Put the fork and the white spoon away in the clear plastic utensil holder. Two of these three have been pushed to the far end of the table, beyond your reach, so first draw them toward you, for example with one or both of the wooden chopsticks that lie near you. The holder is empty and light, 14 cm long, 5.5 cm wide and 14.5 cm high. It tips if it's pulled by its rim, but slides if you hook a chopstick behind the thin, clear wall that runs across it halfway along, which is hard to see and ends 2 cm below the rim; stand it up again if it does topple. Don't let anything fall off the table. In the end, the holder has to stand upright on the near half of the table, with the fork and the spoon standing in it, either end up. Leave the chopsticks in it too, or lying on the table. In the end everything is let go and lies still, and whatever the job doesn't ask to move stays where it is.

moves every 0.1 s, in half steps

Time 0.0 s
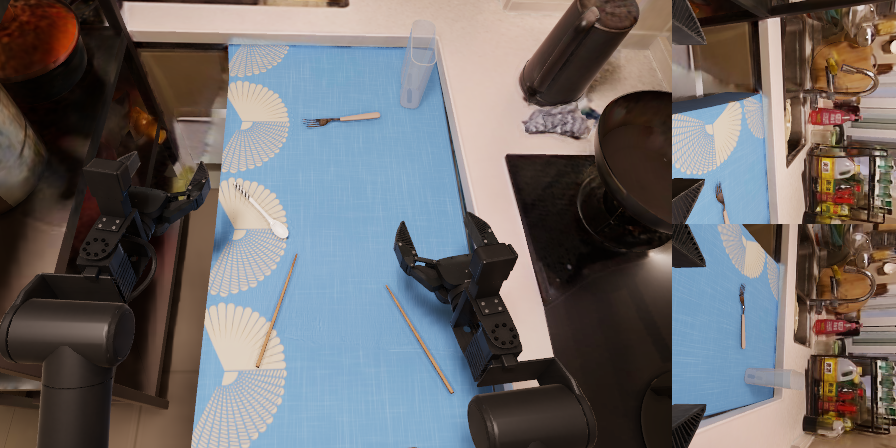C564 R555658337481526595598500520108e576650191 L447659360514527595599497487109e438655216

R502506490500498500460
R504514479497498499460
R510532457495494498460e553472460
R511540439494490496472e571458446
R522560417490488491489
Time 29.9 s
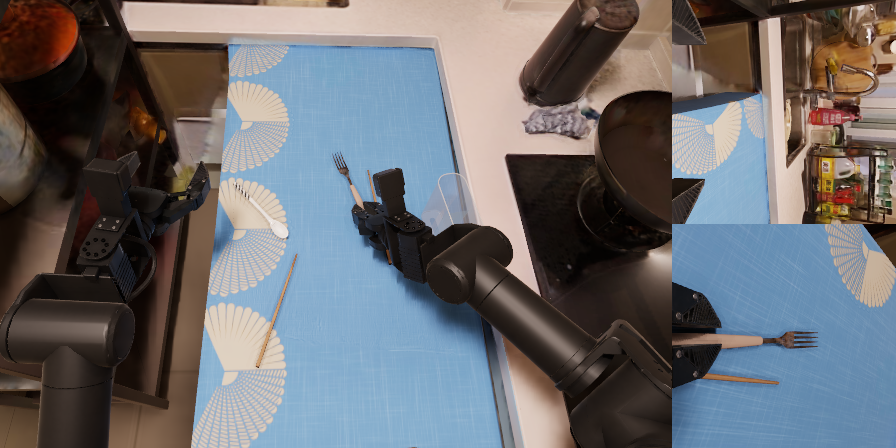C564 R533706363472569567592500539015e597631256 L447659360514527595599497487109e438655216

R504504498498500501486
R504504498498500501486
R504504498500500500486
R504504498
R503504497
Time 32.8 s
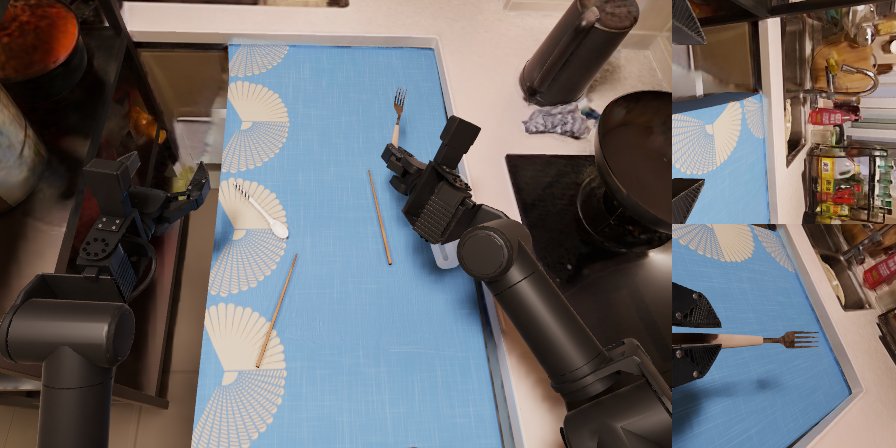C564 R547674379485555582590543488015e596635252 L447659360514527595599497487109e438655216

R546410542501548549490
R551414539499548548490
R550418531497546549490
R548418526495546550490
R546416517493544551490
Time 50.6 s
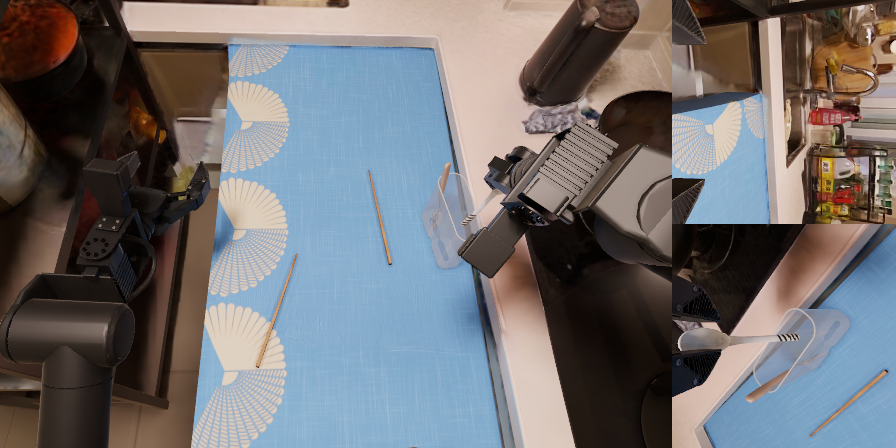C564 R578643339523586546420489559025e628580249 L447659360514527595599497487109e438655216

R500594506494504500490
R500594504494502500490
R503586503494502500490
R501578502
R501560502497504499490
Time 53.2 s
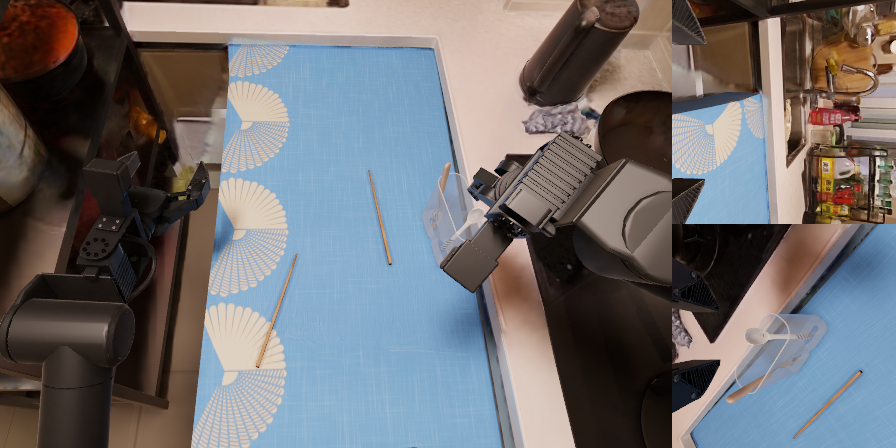C564 R573640331523588542422491562044e628581250 L447659360514527595599497487109e438655216

R496480495
R497492499
hold
hold
hold
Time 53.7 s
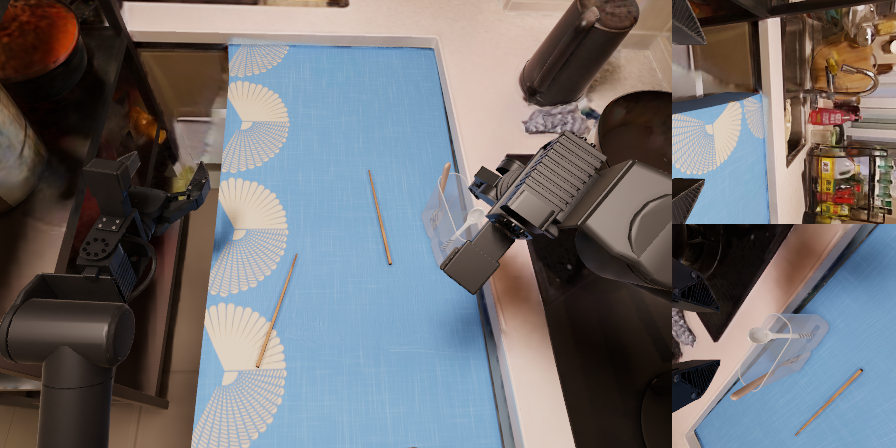C564 R573639331523587543422491561044e628580250 L447659360514527595599497487109e438655216

hold
hold
hold
hold
hold
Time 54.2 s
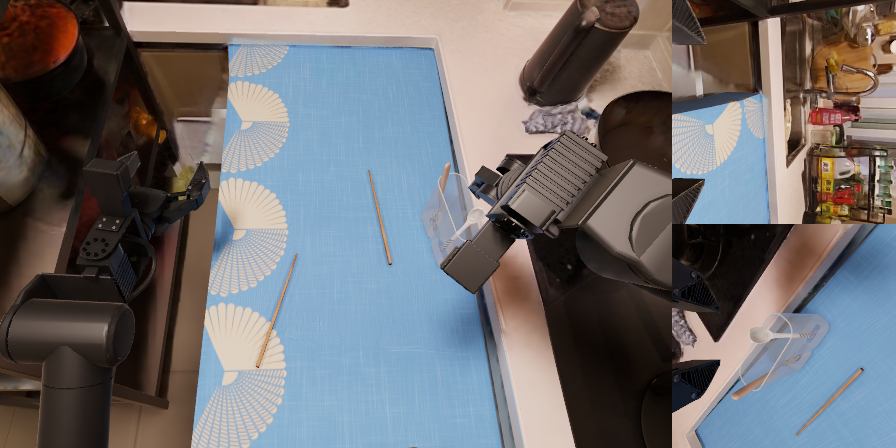C564 R573639331523587543422491562044e628580250 L447659360514527595599497487109e438655216

hold
hold
hold
hold
hold
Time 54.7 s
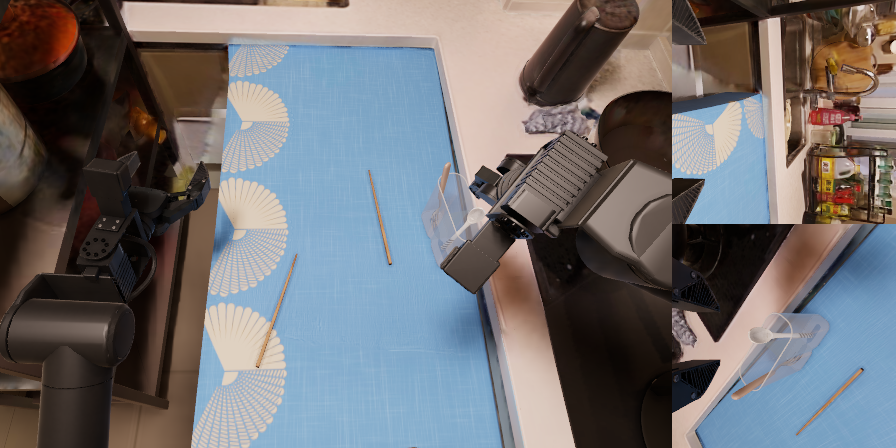C564 R573639331523587543422491562044e628580250 L447659360514527595599497487109e438655216

done
